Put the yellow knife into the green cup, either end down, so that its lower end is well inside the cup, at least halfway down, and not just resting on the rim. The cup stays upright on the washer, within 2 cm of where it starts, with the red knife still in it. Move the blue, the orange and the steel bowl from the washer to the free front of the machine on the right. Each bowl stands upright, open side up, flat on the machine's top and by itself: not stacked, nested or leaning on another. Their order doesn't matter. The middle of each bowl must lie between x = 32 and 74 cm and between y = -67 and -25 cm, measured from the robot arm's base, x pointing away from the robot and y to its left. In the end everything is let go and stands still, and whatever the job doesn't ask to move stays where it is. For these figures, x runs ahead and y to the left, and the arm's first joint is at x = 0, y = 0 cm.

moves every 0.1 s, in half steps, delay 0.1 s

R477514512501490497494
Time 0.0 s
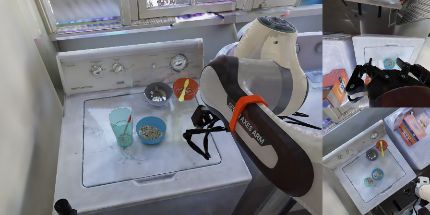C547 R537638358483598507404485477087e560572234

R453528523505482496494
R438536532507476495500
R436540537508466492495
R440540538509458490495
R448536536510452489490
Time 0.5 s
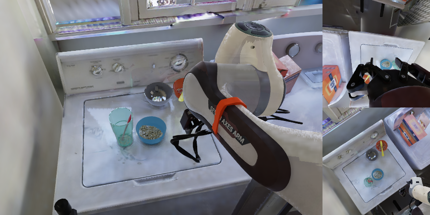C547 R528643361485599506407488465078e560571238

R454530536512448488494
R461526535513446485490
R463524534513446485494
R461524535515446485490
R457524537514446487494
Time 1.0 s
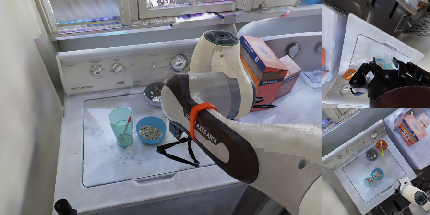C547 R519650365489599508422497437064e558570244

R456526539514446487490
R454528540514446487494
R454530540513446485490
R454530540513446485494
R454530540513446485495
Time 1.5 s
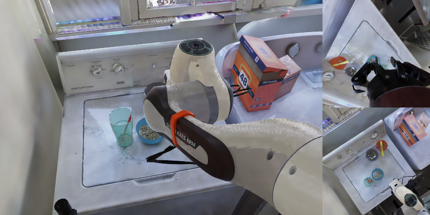C547 R510656370493599513447507416049e556569250

R457530541514446487500
R461530539514446487500
R462530539514444487500
R464534538514444487500
R464536538514446487500
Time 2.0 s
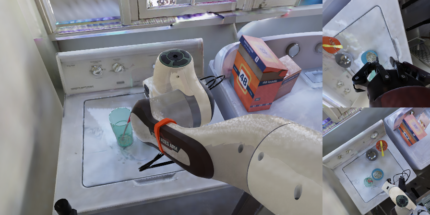C547 R502662375495598517478516404046e553569257

R466544537514450487500
R470548535512456488500
R474546531509462491500
R484532523508474492500
R491526519507482495500
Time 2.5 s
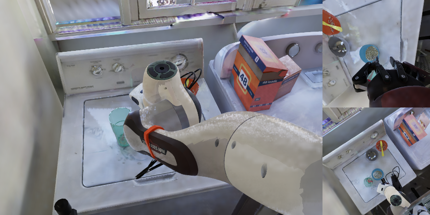C547 R497671379496598522506522403046e550570263

R495520518505486498500
R496518515505488498500
R497518512505490498500
R497518512505492498500
R499518512505492498500
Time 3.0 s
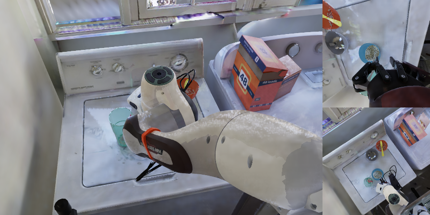C547 R495675381496597523513523403046e548571267

R499518512504492498500
R498516510504492498500
R498510510504494500500
R499504507504494500500
R501500506504496500500
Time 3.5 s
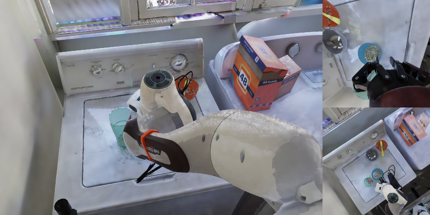C547 R495678382496597523515523404046e547571269

R500498504
R502498504
R502498504
R502498504
R502498504
R502498504
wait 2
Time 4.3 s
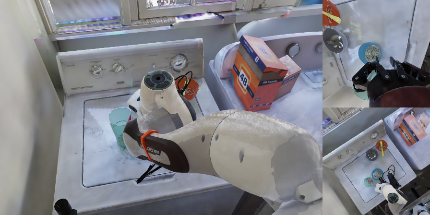C547 R495678383496597524516524404046e547571269

hold
hold
R502498499
R502498499
R499522512
R495548524
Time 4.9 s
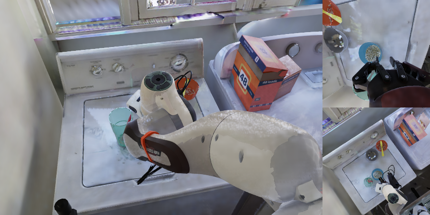C547 R495679383496597525517525405046e547571269

R495568528
R497580532
R498570529
R498554525
R498530521499500498460
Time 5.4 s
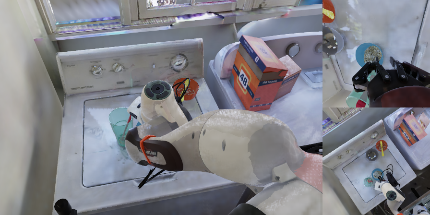C547 R494690386495597525517525405046e544573275

R498514516500500500460
R500502515500502500460
R500500515500502500467
R499500513500502500478
R499500513500502500488
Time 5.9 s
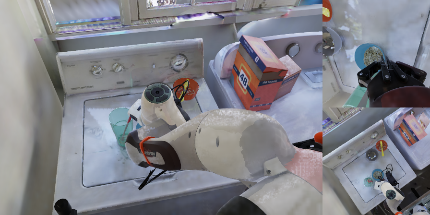C547 R494692386495597525517525405009e543574277

R500502511499502498493
R500502511499502498493
R500502511500502500493
R499502512
R499502512
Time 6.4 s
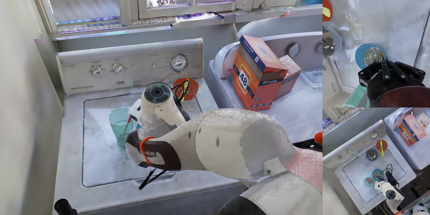C547 R494692387496597525518525405006e543574277

R499502512
R499502512
R507480510
R514460507
R521438504
R528420494
R523432488
R517450484
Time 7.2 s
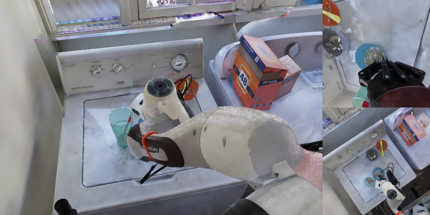C547 R496685389496596527517527405006e544573276

R508472483494500501493
R503488483493500499493
R504494485493500499493
R502494486494500501493
R501492487
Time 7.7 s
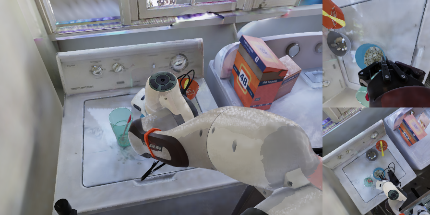C547 R498681389496596527517527405006e546572273

R501492488
R501492488
R501492488
R501492488
R501492488
R501492488
R500492491
R500494496
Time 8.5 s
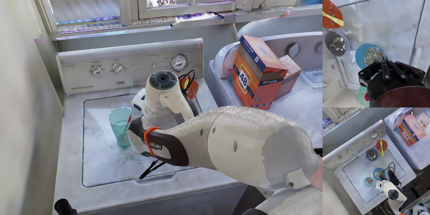C547 R498681388496597525517525405006e546572272

R500496496
hold
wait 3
R529496500
R559496505500502500493
R587494508500504500493
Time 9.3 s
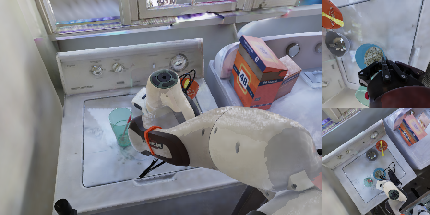C547 R499680388496597525517525405006e547572272

R575496502
R575498497500506500493
R576498495500506500493
R585498495500508500493
R568500496500506500493
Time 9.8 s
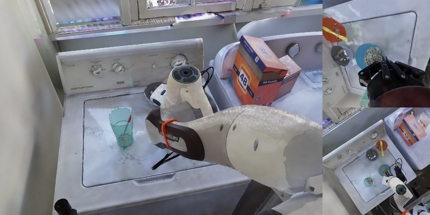C547 R516679390497597524513525404006e550571269

R573498496500510500493
R575498495500512500493
R584498498500514500493
R568498496500510500493
R573498496500512500493
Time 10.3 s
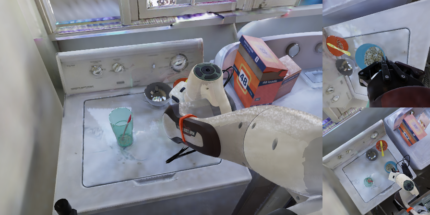C547 R529678391499597524506524403006e552571268

R575496497501514502493
R586496497501518502493
R568498496502514499493
R570496495502516499493
R573494496500518500493
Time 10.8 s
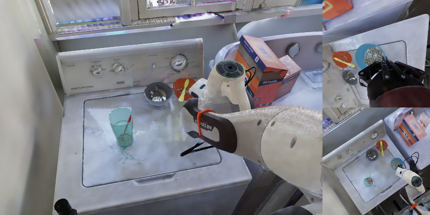C547 R544677392501597525497525403006e555570266

R586492497500522500493
R571494497502518499493
R572492499501518497493
R574492500501520497493
R586490501501522497494
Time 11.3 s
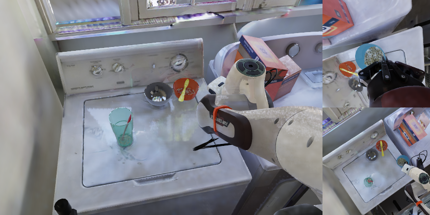C547 R558675392502597525487525404006e557570265

R571492501501520497493
R576488504501520497493
R579488505498520496493
R590486506498522496493
R573490507498518496493
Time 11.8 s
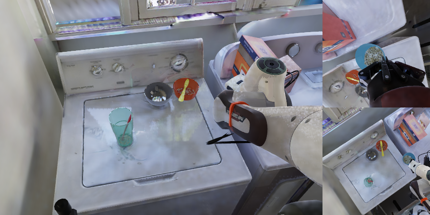C547 R572674392504597524477525406006e558570265

R577492510500520496493
R579494511500520496493
R592494514498522496493
R576498512498518496493
R580500517498518496493
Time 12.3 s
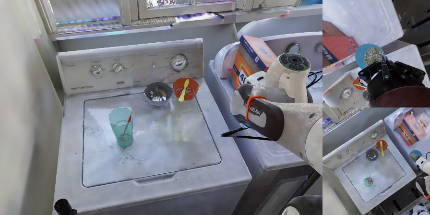C547 R586671391507597524467525409006e560570265

R581502521498520496493
R593502522498522496493
R575504521498518496494
R577506525498518496493
R579508526497520497493
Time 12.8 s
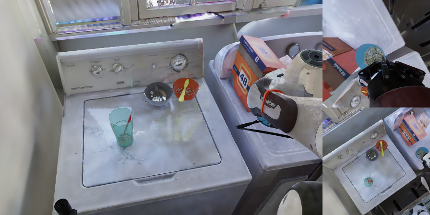C547 R601669392510597523458525413006e561571268

R592508529497522499493
R576508528497520499493
R581510530498520496493
R584512533498520496493
R594514535498522496494
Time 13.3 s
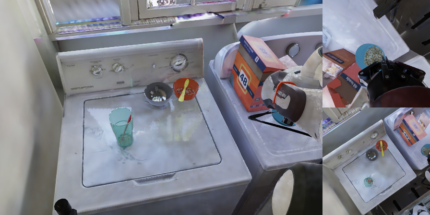C547 R616668394512597522448525418006e562572275

R577514530497518497493
R579518535497518497493
R581522540497518497493
R594524544497522497493
R578522538497516497493
